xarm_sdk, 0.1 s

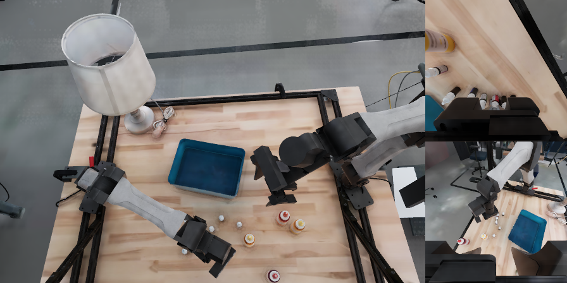R -109 -132 296, -25 71 -66, 94 33 1, 72. L -190 81 47, -3 -3 -100, -77 64 0, 13. Camera -315 -61 1001, 45 8 -89, 0 -100 -9
right.set_servo_cartesian([-109.4, -131.5, 296.5, 179.3, -49.0, 109.9])
right.set_gripper_position(829)
left.set_servo_cartesian([-189.8, 80.7, 46.8, -180.0, -2.4, -129.6])
left.set_gripper_position(150)

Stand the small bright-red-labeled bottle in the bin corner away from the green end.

right.set_servo_cartesian([-109.4, -131.6, 296.3, 179.3, -49.0, 110.0])
left.set_servo_cartesian([-194.8, 69.2, 62.7, -179.3, -5.2, -129.7])
left.set_gripper_position(0)
